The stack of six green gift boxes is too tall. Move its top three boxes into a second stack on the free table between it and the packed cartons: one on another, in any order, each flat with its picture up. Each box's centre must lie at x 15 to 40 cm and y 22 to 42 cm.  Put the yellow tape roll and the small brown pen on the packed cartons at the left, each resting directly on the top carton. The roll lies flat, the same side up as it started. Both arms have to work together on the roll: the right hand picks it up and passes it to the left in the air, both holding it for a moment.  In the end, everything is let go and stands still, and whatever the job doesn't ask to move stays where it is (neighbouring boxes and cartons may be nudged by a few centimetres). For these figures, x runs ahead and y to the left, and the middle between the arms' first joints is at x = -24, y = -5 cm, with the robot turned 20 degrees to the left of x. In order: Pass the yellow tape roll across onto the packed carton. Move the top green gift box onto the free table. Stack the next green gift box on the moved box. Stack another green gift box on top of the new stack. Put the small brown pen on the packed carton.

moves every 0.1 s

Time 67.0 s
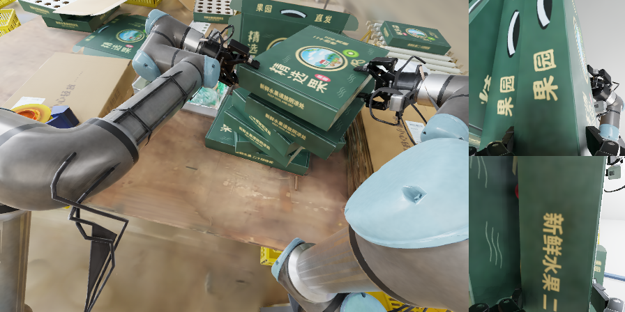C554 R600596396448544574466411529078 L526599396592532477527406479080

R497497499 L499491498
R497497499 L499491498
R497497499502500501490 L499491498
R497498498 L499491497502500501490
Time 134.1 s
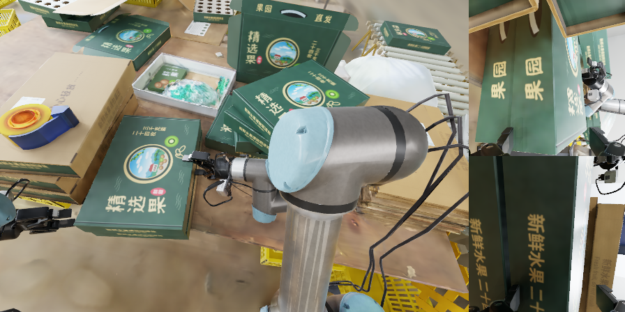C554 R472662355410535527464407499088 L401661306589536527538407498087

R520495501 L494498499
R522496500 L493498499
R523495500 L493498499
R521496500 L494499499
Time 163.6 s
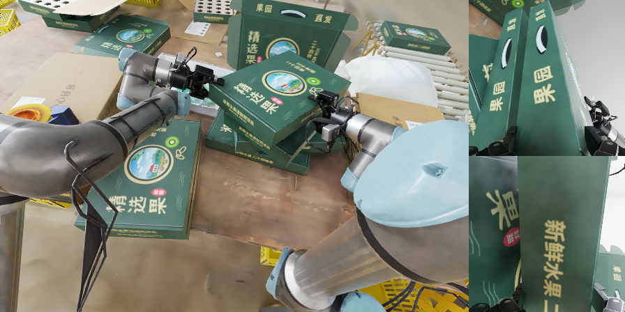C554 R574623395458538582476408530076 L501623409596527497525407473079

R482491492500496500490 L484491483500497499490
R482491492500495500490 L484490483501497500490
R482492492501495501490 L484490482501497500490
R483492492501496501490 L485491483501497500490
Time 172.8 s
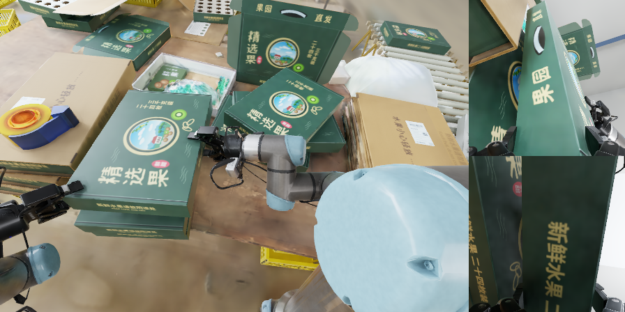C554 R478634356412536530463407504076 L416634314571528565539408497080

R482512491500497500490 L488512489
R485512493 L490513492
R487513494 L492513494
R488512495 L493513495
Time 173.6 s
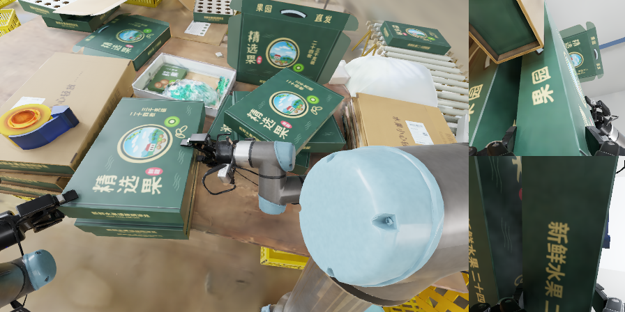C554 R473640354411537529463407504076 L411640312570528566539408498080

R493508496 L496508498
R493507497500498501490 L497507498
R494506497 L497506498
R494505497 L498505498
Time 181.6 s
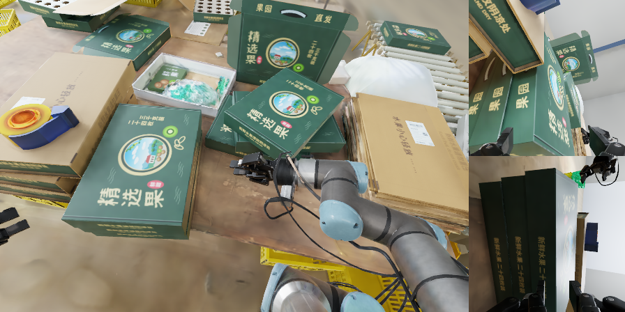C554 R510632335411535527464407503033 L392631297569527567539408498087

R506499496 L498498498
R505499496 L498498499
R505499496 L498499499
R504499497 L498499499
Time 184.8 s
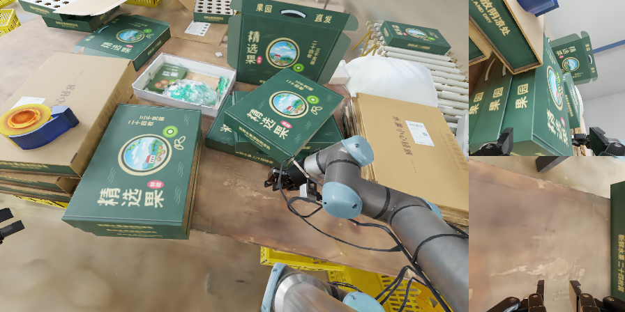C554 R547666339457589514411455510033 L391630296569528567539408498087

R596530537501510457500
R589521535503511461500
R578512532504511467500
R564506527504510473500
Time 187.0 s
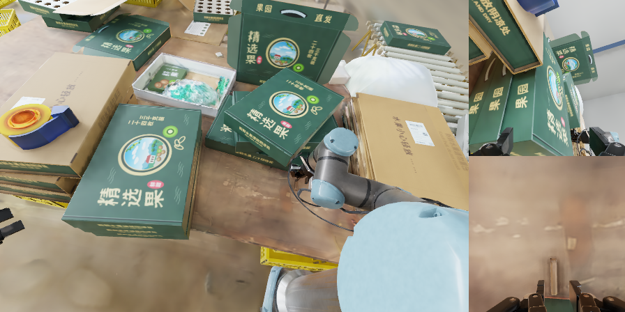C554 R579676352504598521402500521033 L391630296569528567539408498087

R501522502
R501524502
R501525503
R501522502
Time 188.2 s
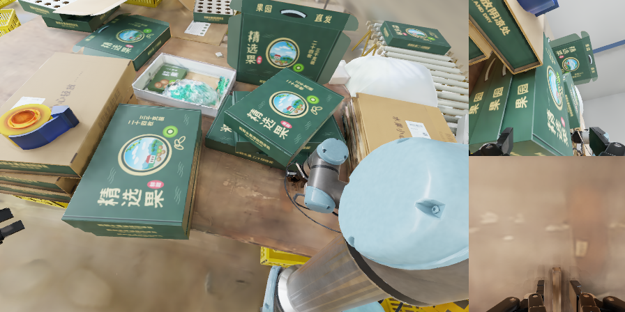C554 R579689354504598521402500520033 L391630296569528567539408498087

R500507500
R499506500
R499506500
R499504499499499500468
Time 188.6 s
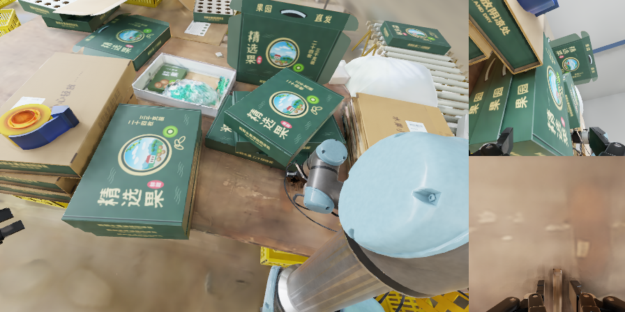C554 R580690354504598521402500520033 L391630296569528567539408498087

R499503499499499500468
R499502499500499500468
hold
R499501499500500500484
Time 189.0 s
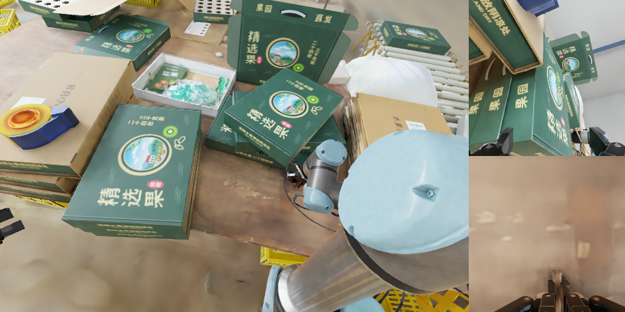C554 R580691354504598521402500519010 L391630296569528567539408498087

R499501499500500500491
R499501499500500500491
R500501499500500500491
hold
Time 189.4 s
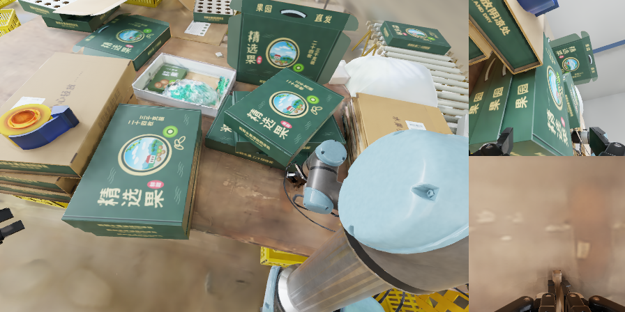C554 R579691354504598521402500519010 L391630296569528567539408498087

hold
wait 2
R500494498
R500489497
R499483495
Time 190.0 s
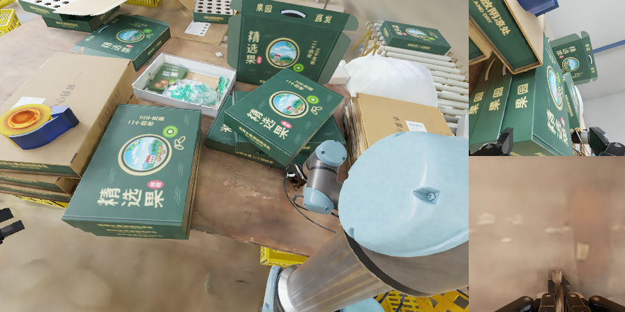C554 R579690354504598520402500519010 L391630296569528567539408498087

R500479496
R499477496
R499476495
R498476495
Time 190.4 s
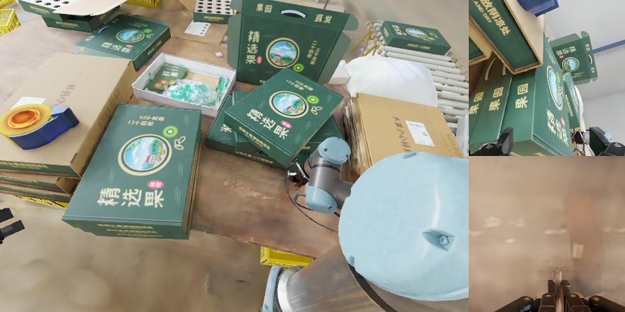C554 R579685352504598520402500519010 L391630296569528567539408498087

R497475494
R496475494
R496475493
R496475493
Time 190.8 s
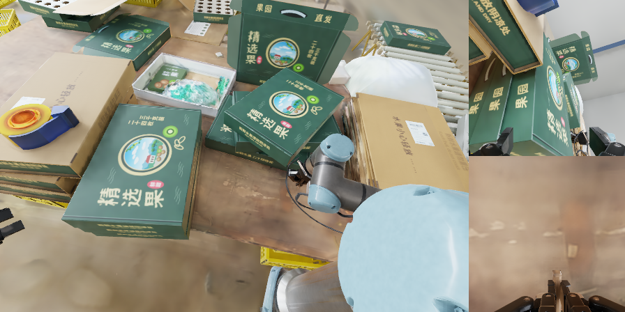C554 R578681351503598520402500519010 L391630296569528567539408498087

R497479495
R495482493
R492485491
R489486488
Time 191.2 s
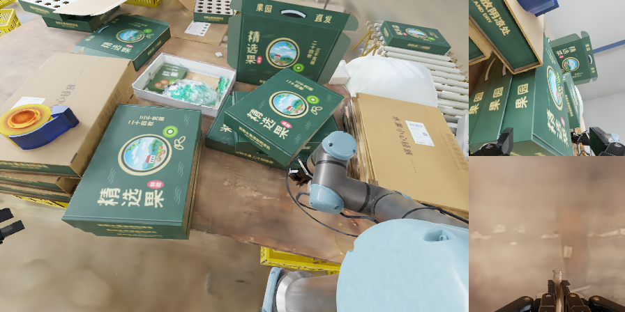C554 R576676349503598521402499519010 L391630296569528567539408498087

R487487486
R486488484
R486488484
R486489484
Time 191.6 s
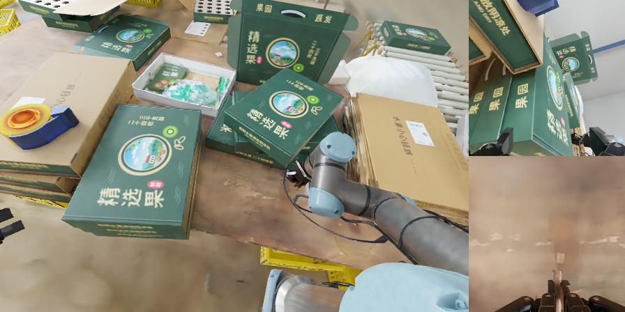C554 R573673345503598521402499519010 L391630296569528567539408498087

R487490486
R487491487
R488493488
R489494488
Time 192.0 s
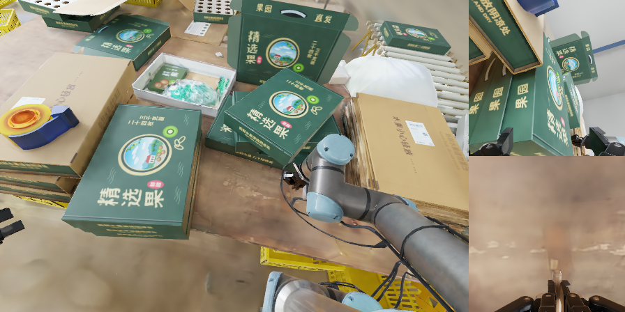C554 R569671342503598521402499519010 L391630296569528567539408498087

R489495489
R490495490
R491495491
R492496492
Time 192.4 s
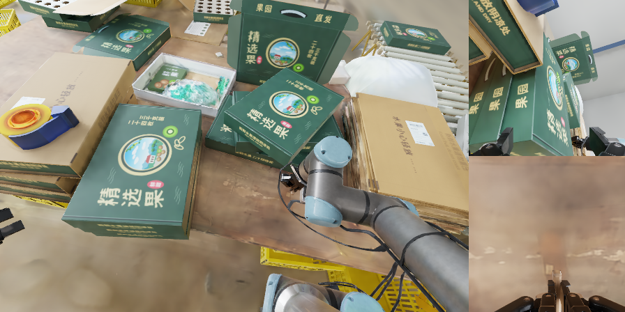C554 R567670339503598521402499519009 L391630296569528567539408498087

R493496492
R494496493
R495497494
R495497495
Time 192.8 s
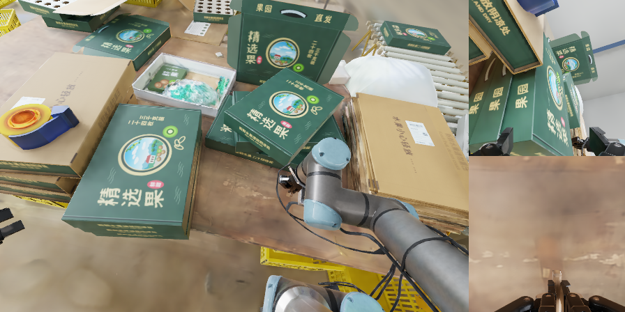C554 R565670337503598521402499519009 L391630296569528567539408498087

R496497495
R496497496
R497497496
R497498497
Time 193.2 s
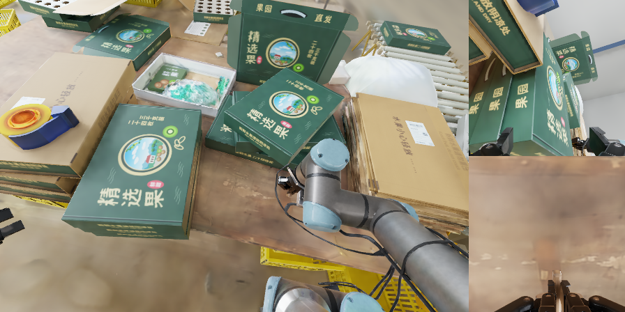C554 R564669336503598521402499519009 L391630296569528567539408498087

R498498497
R498498497
R498498497
R498498497
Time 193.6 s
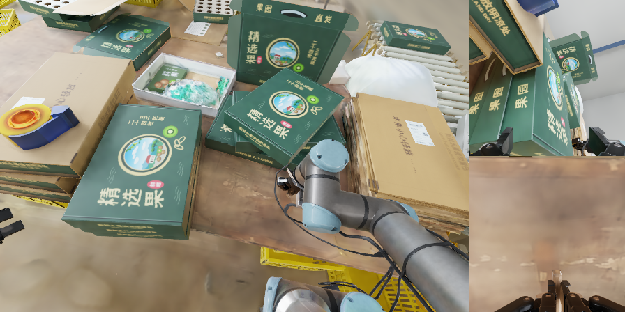C554 R563669335503598521402499519009 L391630296569528567539408498087

R498498497
R498498497
R498498498
R498497498
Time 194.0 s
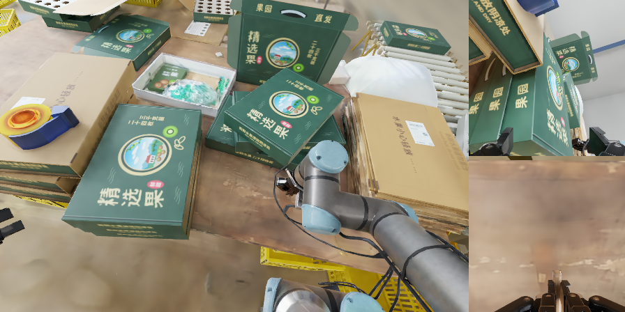C554 R562669335504598521402499519009 L391630296569528567539408498087

R498497498
R498498498
R499498498
R499498499
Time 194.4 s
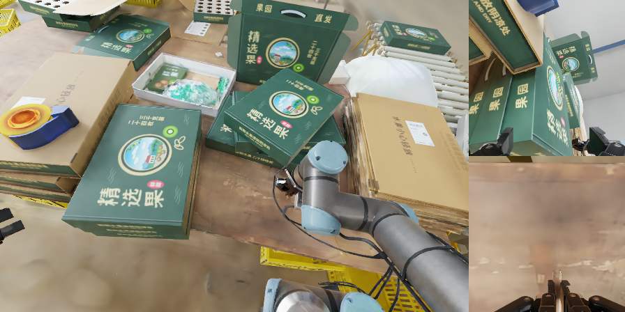C554 R562668334504598521402499519009 L391630296569528567539408498087

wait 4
R497497501
R494495501
R491494501
R490494501
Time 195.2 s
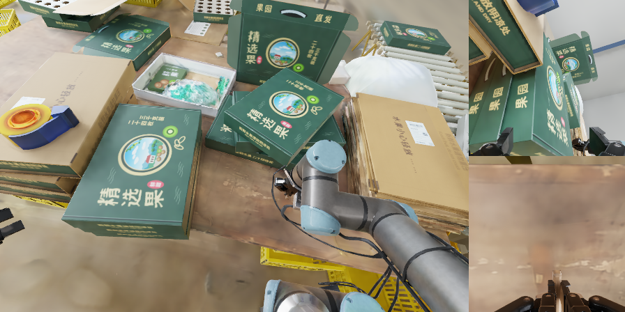C554 R560667334504598521402500519009 L391630296569528567539408498087

R490494501
R490495501
R490495501
R491495501
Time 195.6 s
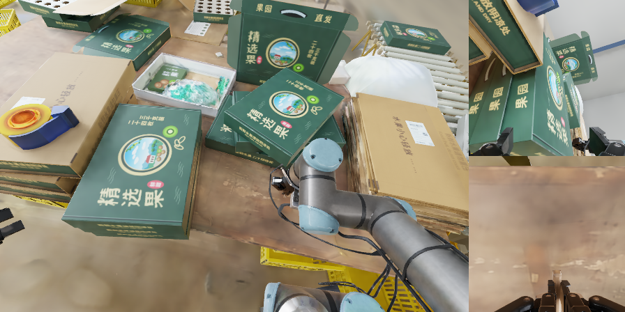C554 R558666334504598521402500519009 L391630296569528567539408498087

R491495501
R492496501
R493496501
R493497501
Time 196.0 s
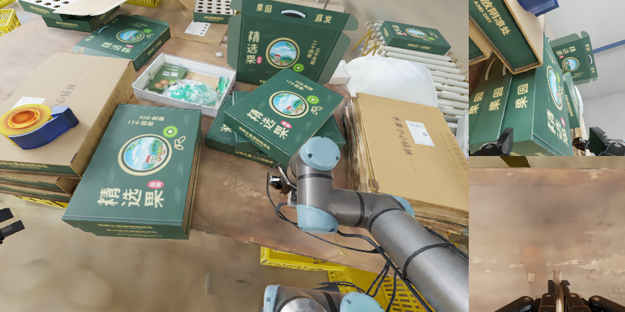C554 R556665334504598521402500519009 L391630296569528567539408498087

R494497501
R494497501
R495498501
R496498501
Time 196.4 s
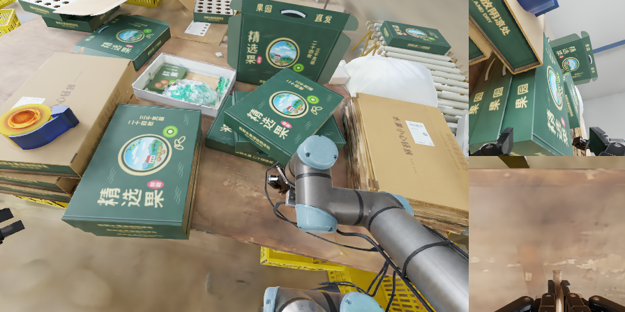C554 R554664334504598521402500519009 L391630296569528567539408498087

R496498501
R496498501
R496499501
R496499501
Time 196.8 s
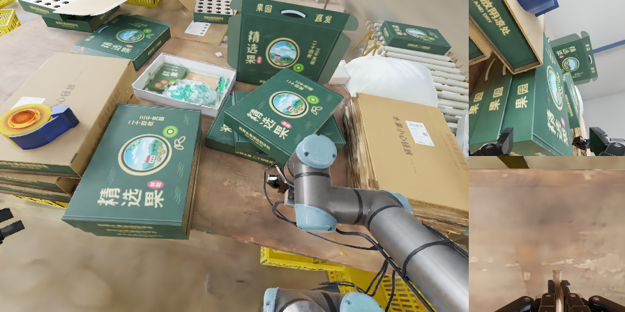C554 R554664334504598521402500519009 L391630296569528567539408498087

R496499500
R496499500
R496498500
R496498501
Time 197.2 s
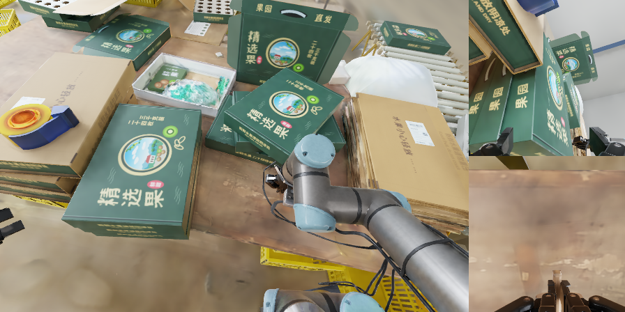C554 R553664334504598521402500519009 L391630296569528567539408498087

R497498501
R498499501
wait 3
R498498503
R492493511
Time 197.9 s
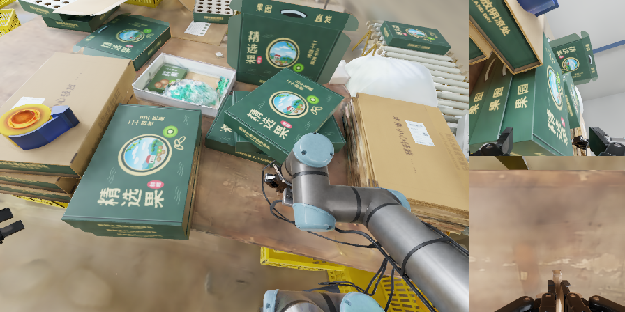C554 R552663335504598521402500519009 L391630296569528567539408498087

R482484522501501501491
R469474536502502501491
R453464550504503502491
R435455562505503503491
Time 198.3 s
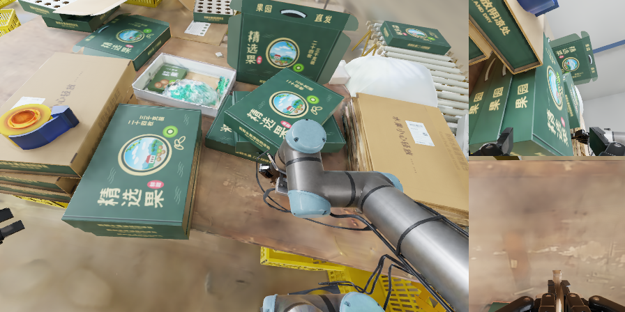C554 R547659341503598522402499520009 L391630296569528567539408498087

R414449571506504504491
R392444575506504506491
R410457557505503505491
R392456555505503506491
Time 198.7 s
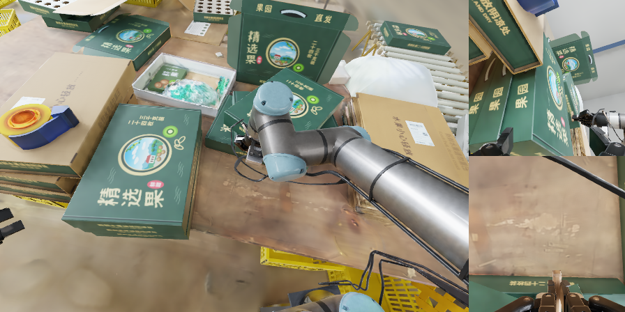C554 R524645359500596527403494523009 L391630296569528567539408498087

R374457549506504507491
R396466537504503506491
R372464533505503507491
R404475521503502506491
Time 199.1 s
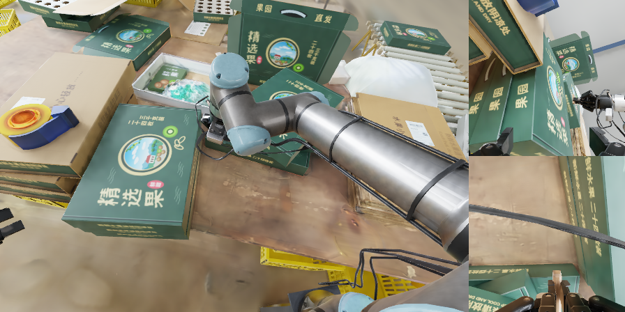C554 R497636370496595531404488526009 L391630296569528567539408498087

R378472516504503507491
R354472506504503509491
R378478502503503508491
R358478490503503509491
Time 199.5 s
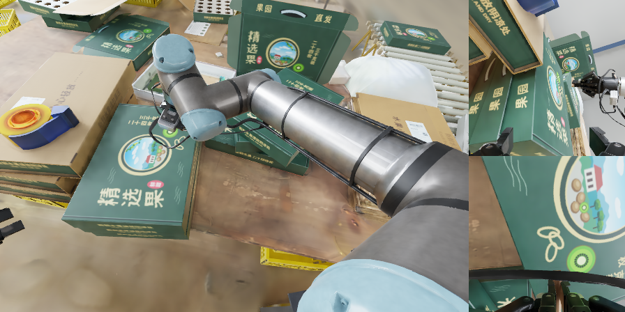C554 R467630373491594534406481527009 L391630296569528567539408498087

R395485488502502507491
R376485476502503509491
R362486463501503510491
R387489467501502508491
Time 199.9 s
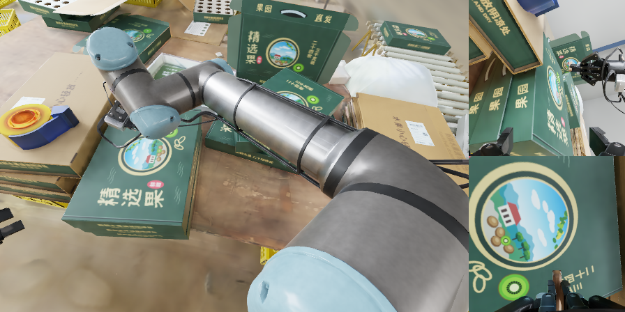C554 R437626368485592536408474529009 L391630296569528567539408498087

R377490455500502509491
R378492445500502509491
R405495454500502508491
R405496448500502508491
